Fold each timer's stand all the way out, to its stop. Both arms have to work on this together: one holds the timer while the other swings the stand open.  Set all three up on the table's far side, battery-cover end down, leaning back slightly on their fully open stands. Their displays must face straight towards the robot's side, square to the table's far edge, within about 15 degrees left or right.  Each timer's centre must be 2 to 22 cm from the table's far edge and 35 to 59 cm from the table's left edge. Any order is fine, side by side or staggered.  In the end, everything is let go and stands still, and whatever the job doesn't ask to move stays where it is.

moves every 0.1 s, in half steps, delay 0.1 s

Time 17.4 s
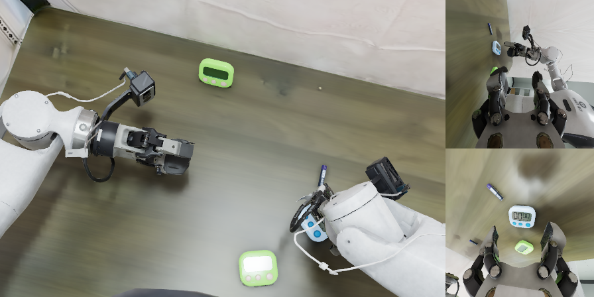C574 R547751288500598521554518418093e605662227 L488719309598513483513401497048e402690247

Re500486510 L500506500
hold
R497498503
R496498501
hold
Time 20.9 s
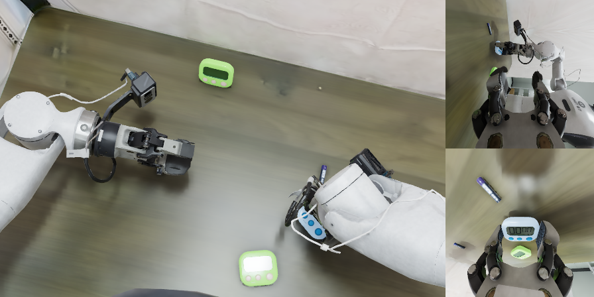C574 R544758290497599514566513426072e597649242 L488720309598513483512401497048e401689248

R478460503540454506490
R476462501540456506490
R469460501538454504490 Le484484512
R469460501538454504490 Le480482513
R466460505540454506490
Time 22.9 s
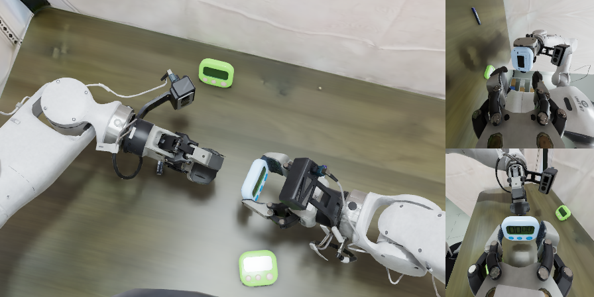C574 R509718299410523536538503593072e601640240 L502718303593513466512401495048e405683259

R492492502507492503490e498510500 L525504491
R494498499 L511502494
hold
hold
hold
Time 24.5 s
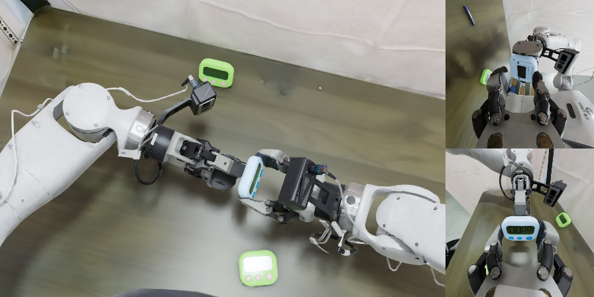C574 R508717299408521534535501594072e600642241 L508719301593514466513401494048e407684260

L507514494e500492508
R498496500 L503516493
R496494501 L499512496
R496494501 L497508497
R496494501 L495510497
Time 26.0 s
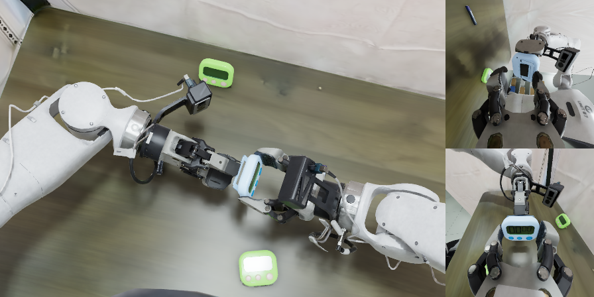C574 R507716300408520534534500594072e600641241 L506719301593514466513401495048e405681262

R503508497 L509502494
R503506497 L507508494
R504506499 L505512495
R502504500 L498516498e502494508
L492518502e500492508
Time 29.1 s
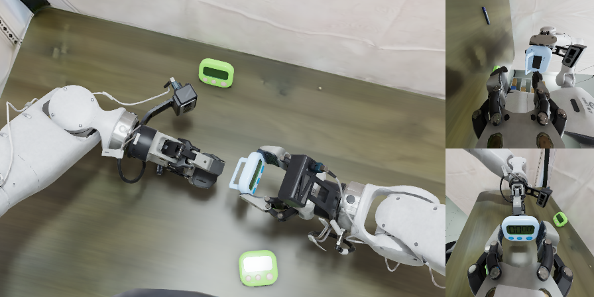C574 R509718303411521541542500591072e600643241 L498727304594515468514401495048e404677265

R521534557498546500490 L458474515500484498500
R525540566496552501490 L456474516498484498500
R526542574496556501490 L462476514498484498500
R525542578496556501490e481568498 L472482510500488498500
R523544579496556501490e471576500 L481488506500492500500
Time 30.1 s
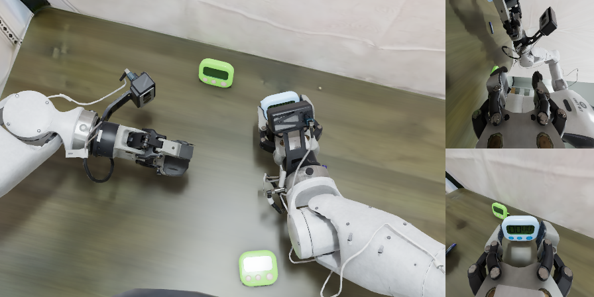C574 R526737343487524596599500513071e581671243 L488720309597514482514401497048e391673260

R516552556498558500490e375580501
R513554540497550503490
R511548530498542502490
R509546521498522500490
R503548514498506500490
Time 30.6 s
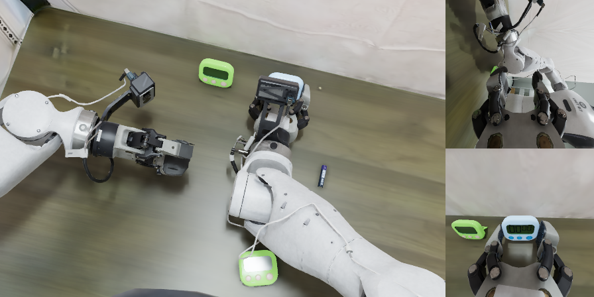C574 R529748354523526594597502476071e555684244 L488720309597514483514401497048e391673260

R510540506
R504528499
R500518498
R498514498
R498508498500500500514
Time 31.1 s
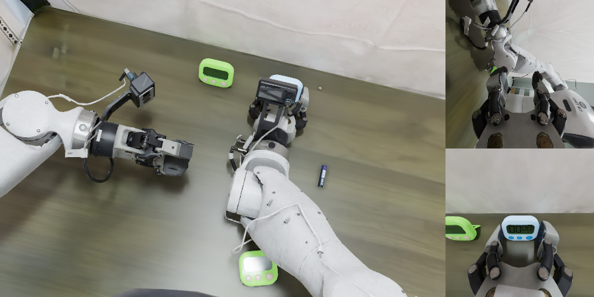C574 R530754355524526594597501475071e544685243 L487720309597514483514401497048e391673260

R497504497500500500513
R498502498500500498511
R500502498
R500504498
R497504497
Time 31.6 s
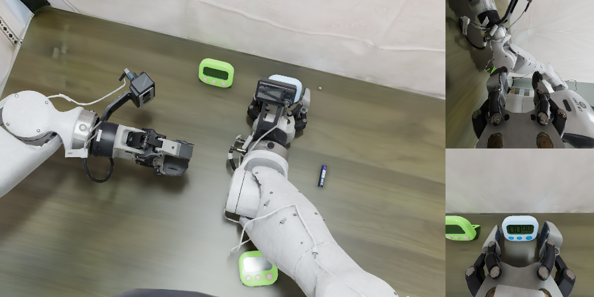C574 R530754355524526594597500475082e542686242 L487720309597514483514401497048e391673260

hold
hold
hold
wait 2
R496490480
R491480459
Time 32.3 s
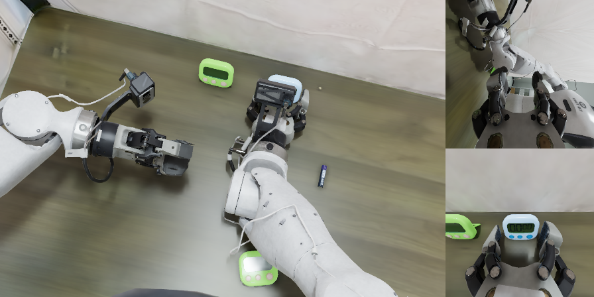C574 R530754353525526593597499474082e548685243 L487720309597514483514401497048e391673260

R488472454483496508500
R486470454466494514500
R483458430453490519512
R479456402447490518512
R476462382449488517508
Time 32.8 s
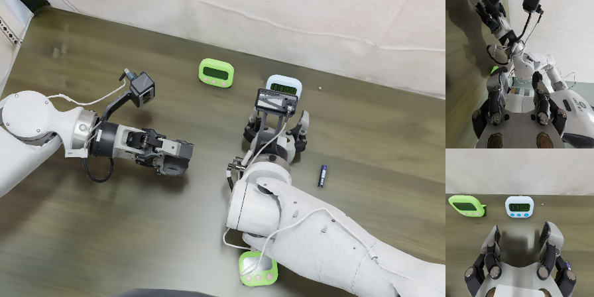C574 R526750335517557580597503478092e572675246 L487720309597514483514401497048e391673260

R477464376452486513500e558364541
R485472374453488510500e544388523
R484478381457490511500
R483488375455492512500
R482494371454492512500e526446496
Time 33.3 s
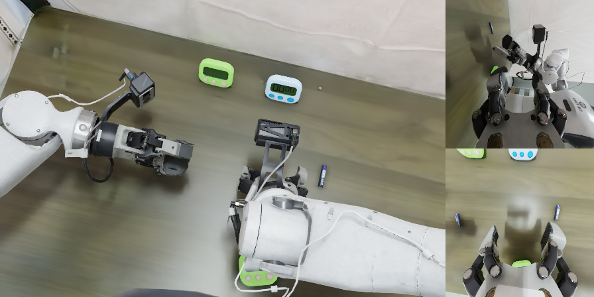C574 R521746305504585552599506484093e584653251 L487720309597514483514401497048e391673260

R480498373452490515500
R485504374450490515500
R489510396469494509500
R492512416492498502500e507508494
R490520437e496510501
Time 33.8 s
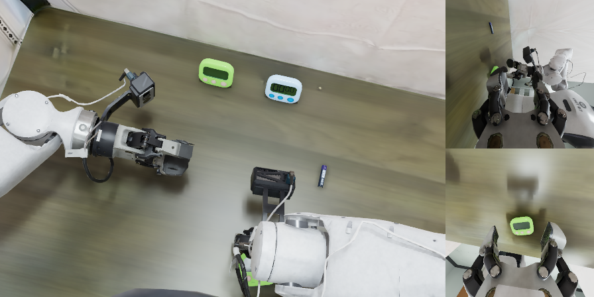C574 R517748275492598520599511488093e589645250 L487720309597514483514401497048e391673260

R492524453
R496514480
R497506488e495498503
R498500498
hold
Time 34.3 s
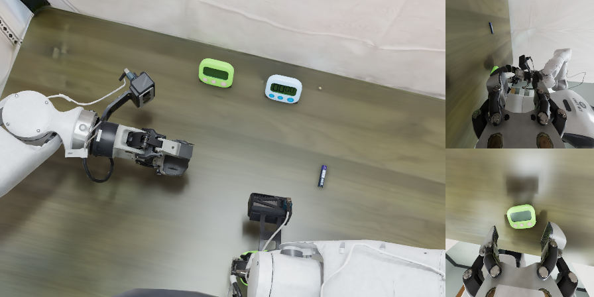C574 R516752267492598519599511488093e588647250 L487720309597514483514401497048e391673260

R498498502
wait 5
R498512502491490496500
R498524502483482489500
R503536512478474484500
R503544512474468483500e392454548
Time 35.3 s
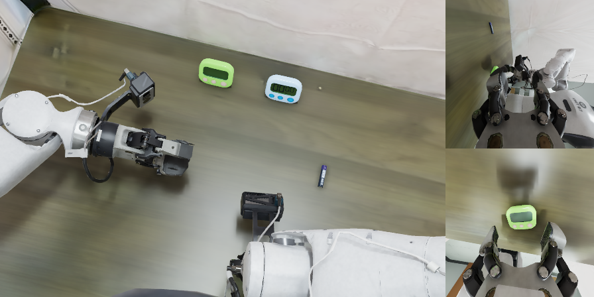C574 R515755267494599509600506496093e582644253 L487720309597514483514401497048e391673260

R505538515485480489500e413470533
R508530519498492492500
R507524505
R501518496
R501510496
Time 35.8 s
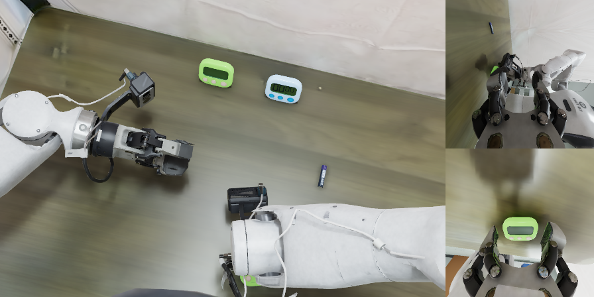C574 R516763269500600500600500508093e568640260 L487720309597514483514401497048e391673260

R500504498e490494502
R500502500500500500460e490492502
R503500503502500500460
R502500502502500500460
R500500500500500500460
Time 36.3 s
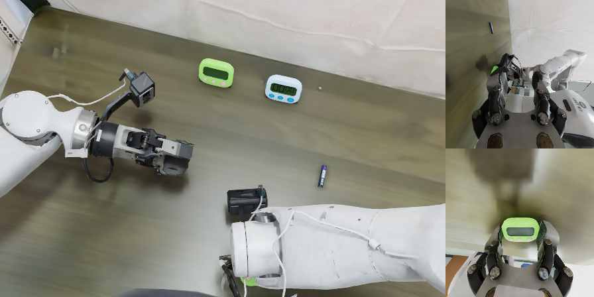C574 R516763268500600500600500508072e567640260 L487720309597514483514401497048e391673260

R500500500500500500460
R500500500500500500460
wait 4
R498488502502498502490
R499474504505496505490
R498464511517488513490
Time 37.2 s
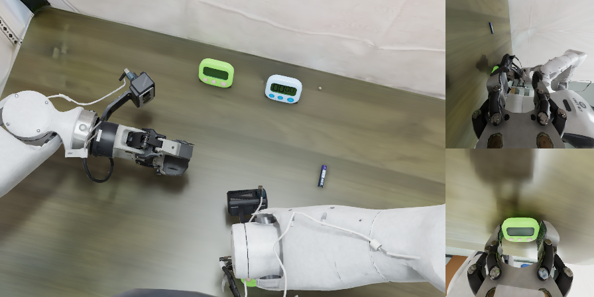C574 R515761268499600502600501509072e569638259 L487720309597514483514401497048e391673260

R497460513527480519490
R499454515532472524490
R501448522537468527490
R501444531539468528490
R499444533537470529490
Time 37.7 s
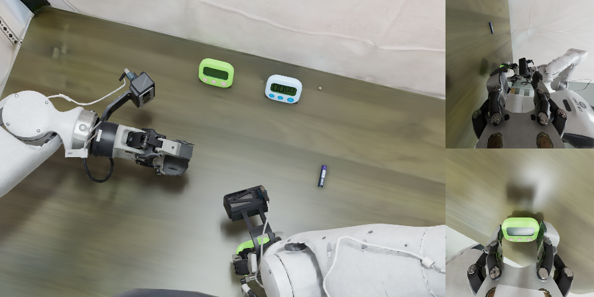C574 R513749275472592528591516537072e579629255 L487720309597514483514401497048e391673260

R500446539537470529490
R501448543539470528490
R502448545539468528490
R500448547539468528490
R501448553541470528490e536512478 L515500493500506500500
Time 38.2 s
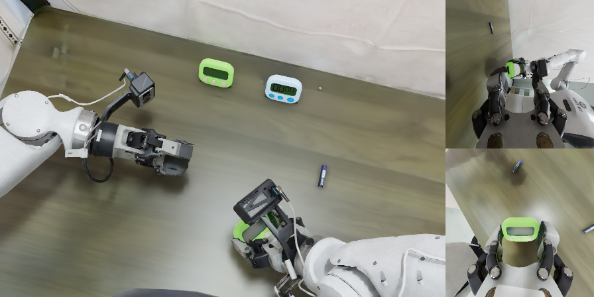C574 R509734285438566542569520569072e589625249 L487720309597514483514401497048e392674260

R501450553541470528490e533524481 L528500488500512500500
R501452551539472528490 L547498480502518500500
R499452549539470528490 L558498475502522500500
R499460541532474524490 L556496475500520500500
R499466535527480519490 L550494483500514500500
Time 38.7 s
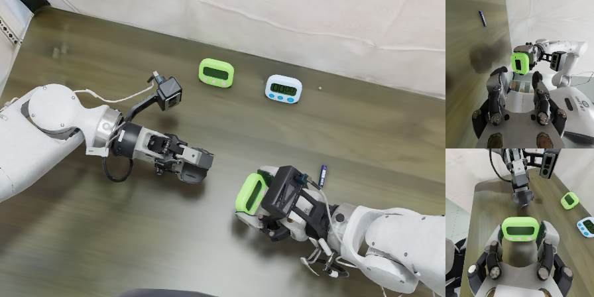C574 R508720296414532539543507590072e593630247 L499720303594513468513401495048e399675264

R497476523519484514490 L542498487500506500500
R498484517515488511490e502526500 L542500485
R500494508507494505490e503516497 L526502488
R501498506 L510500492
hold
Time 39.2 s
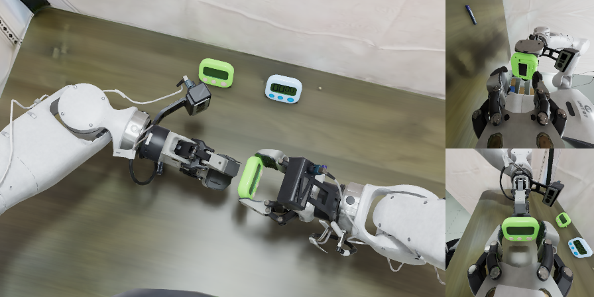C574 R508717299408521534535500594072e593635247 L506719301593513466512401495048e404677266

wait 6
L504498499
L510496498
L512496497
L511498495
L511502495
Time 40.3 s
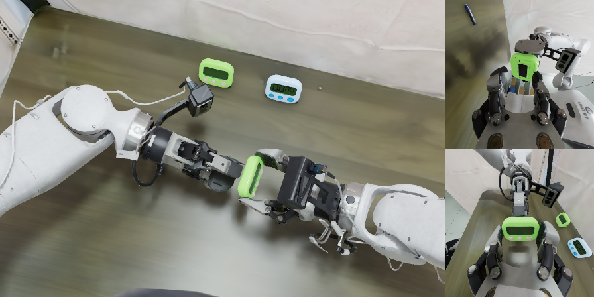C574 R508716300408521534535500594072e593635247 L507719300593514466513401495048e404677266

L508506498
L506508499
L505510497
L502508498
R498496498 L498508498
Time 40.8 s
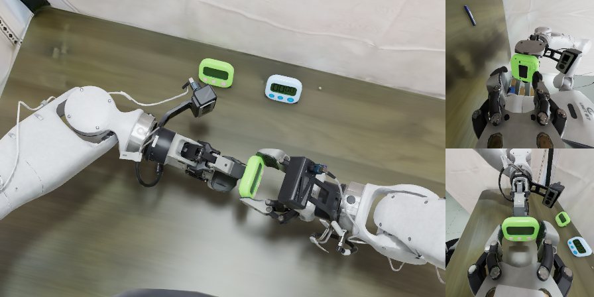C574 R508717300409522534535500594072e593635247 L508720301593513466512401495048e405677266

R498496498 L494508499
R498496500 L492510502
R498496500 L490510502
R498496500 L490512502
L490510502
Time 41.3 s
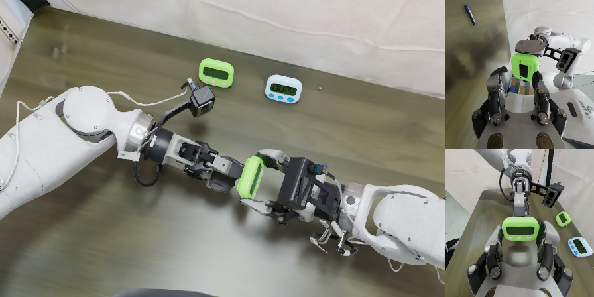C574 R508717299408522534535500594072e593635247 L507721301593513466511401495048e405677266

L491510504
L491500504
L491488504
L500486500
R502504502 L510488498
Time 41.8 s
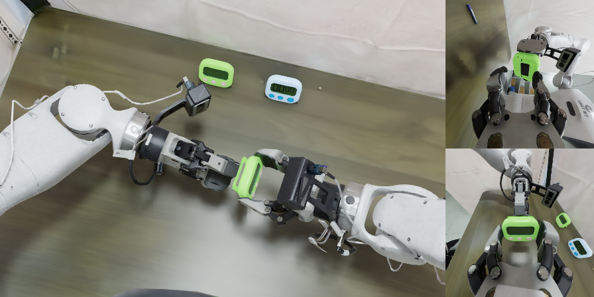C574 R507716300408521534535500594072e593635247 L506720301593513466512401495049e404677266

R504506499 L511494495
R504506499 L509498496
R504506499 L506506499
R504506499 L504510499
R502504500 L498514500
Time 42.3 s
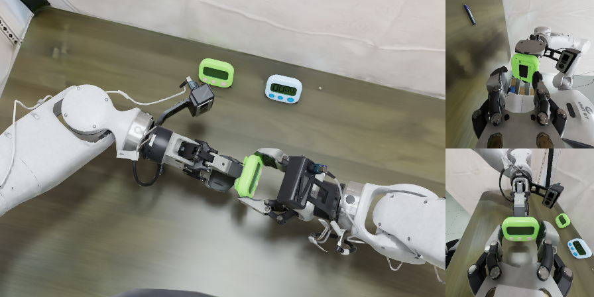C574 R508716300408521534535500594072e593635247 L507720301593513466512401495048e404677266

L492516502
L488520503
L486524503
L488528503
L490530500
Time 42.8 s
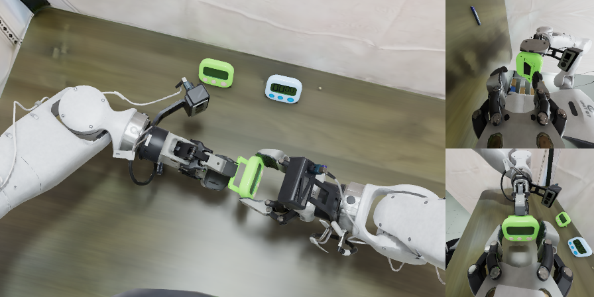C574 R508717300408522534535500594072e593635247 L505723302593513466512401495048e406678266

L498530500
L502530500
L507524496
L507520496
L507514494
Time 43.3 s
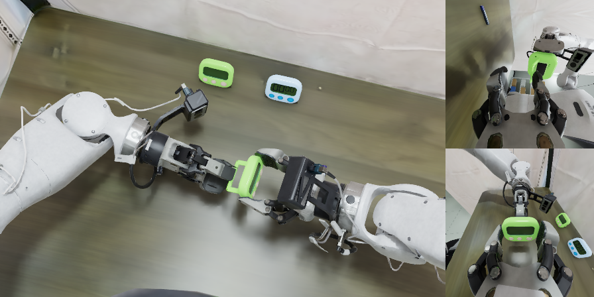C574 R508716300408521534535500594072e593635247 L505730302593513466512401495048e410679266

L507510494e508496507
L496500499e495490507
L484492503
L479488509
L485488507
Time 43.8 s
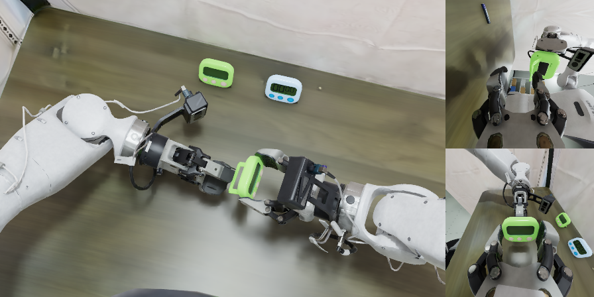C574 R508716300408521534535500594072e593635247 L504730302593514466513401495048e410679266

L489488506
L488488509
L488488509
L490490508
L495492505
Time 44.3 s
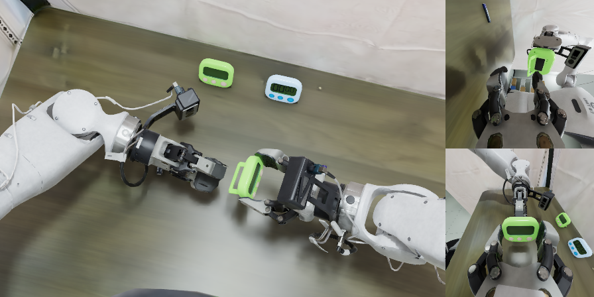C574 R508716300408521534535500594072e593635247 L500729302593514466513401496048e407678267

L499494504
L499494504
L499494504
L501494504
L501494504
L500496502
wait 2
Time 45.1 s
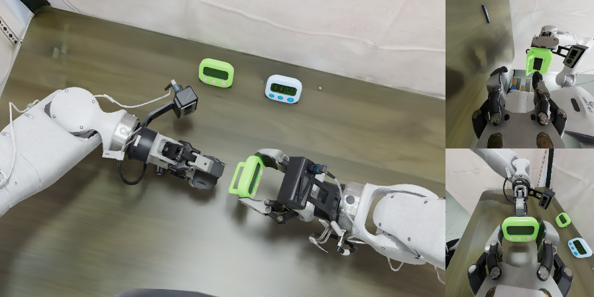C574 R508716300408521534535500594072e593636247 L500728303593513466513401495048e405677266

hold
R504508507500512500490 L491494504500496500500
R508516517500522500490 L482488510500492500500
R511530524498536500490 L467480516500486500500
R516536533498546500490 L458476515500484500500
R516540535496552501490 L456476514500484500500
R517542541494554501490e509566484 L462478512500486500500
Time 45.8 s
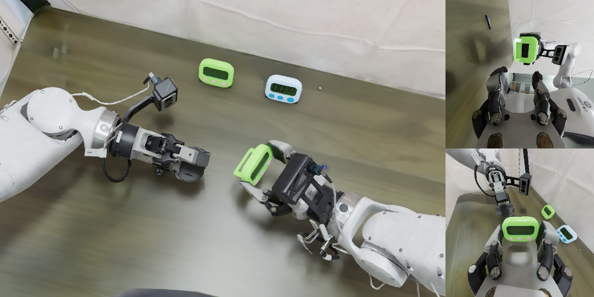C574 R511722308423521560561498579071e594641246 L493723307596513475513401496048e398674264

R518542543495556503490e503576485 L473484508500490500500
R520542547497558503490 L481490506498492500500
R518542543497556503490 L490496502
R514542544498556502490 L496502499
R513544542498558502490
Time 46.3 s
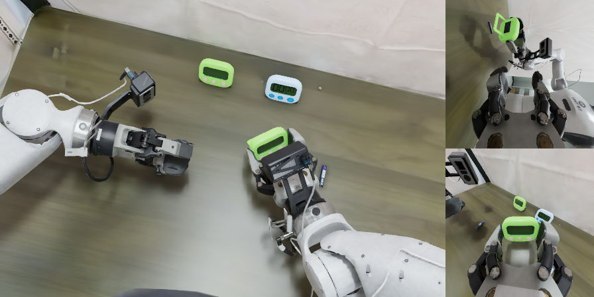C574 R519731322463523590593499538071e591658244 L488720309597514482513401497048e391672261

R511546539497556503490
R510548535497556503490e427600483
R511550532498558502490e409600479
R509552521497550505490
R503548516497542503490
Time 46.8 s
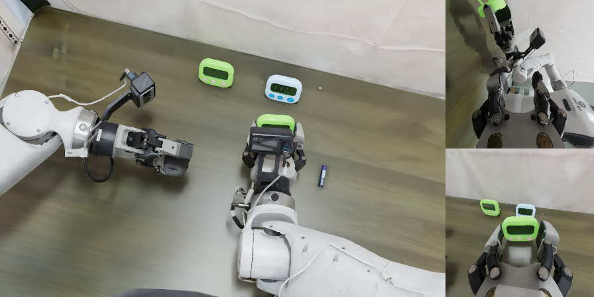C574 R524742332512523597599500488071e575679242 L488720309597513482513401498048e391672261

R505548511498524500490
R500550508500506500490
R505542503
R502528500
R497518497
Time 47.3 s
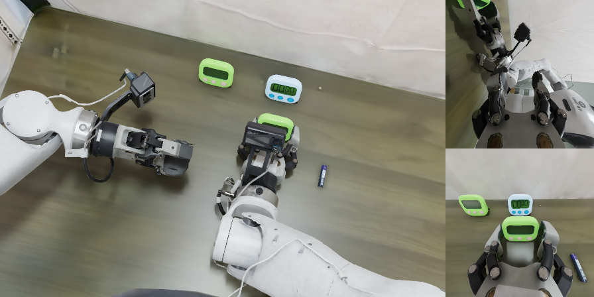C574 R525752335525524594597500474071e561687240 L488720309597513482513401498048e391672261

R497514497
R497508497498500500514
R497504497498500500513e495494507
R498504498500500502511
R494498501
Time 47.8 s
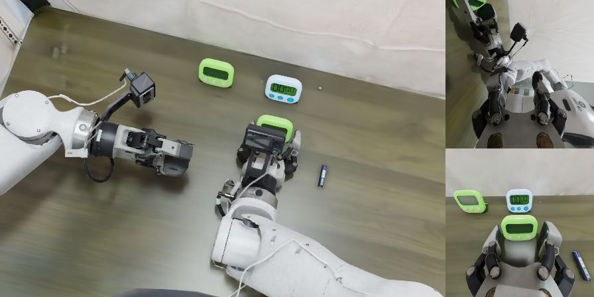C574 R525754335525524594596500474082e559688240 L488720309597513482513401498048e391672261

hold
R500504498
hold
hold
hold
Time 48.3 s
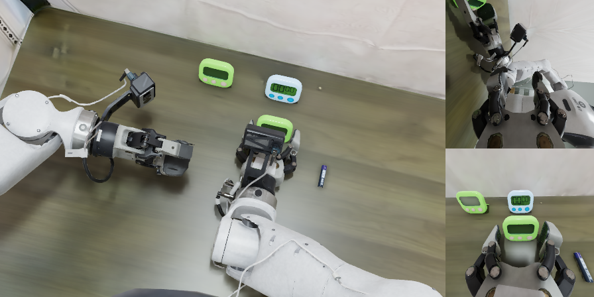C574 R525754335525524594597501474082e559687240 L488720309597513482513401498048e391672261

hold
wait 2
R493488479
R489480459
R488462445494492501500
R493444440488484503500
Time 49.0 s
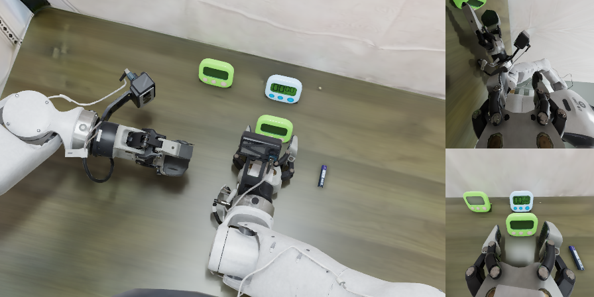C574 R523751329524524594597500475082e564686240 L488720309597513482513401498048e391672261

R507430449487474505512
R516430453485468505512
R523446464486474501508
R515456474490482500500e553418519
R508478488496490501500e522450516
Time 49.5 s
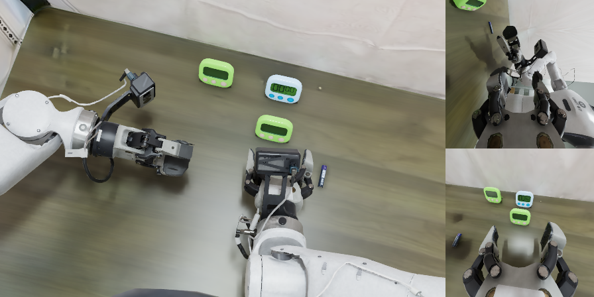C574 R524737316503538593600502497093e586671241 L488720309597513482513401498048e391672261

R506488499
R504498501
hold
hold
hold
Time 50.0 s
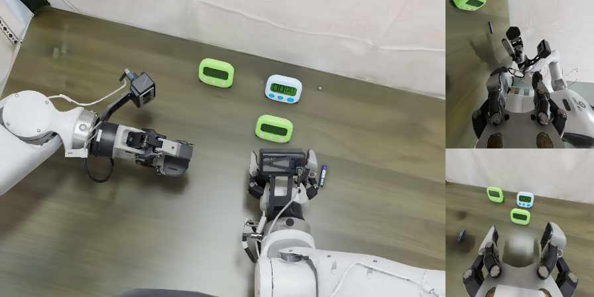C574 R525736316501537593600501498093e588666243 L488720309597513482513401498048e391672261

hold
hold
hold
hold
hold
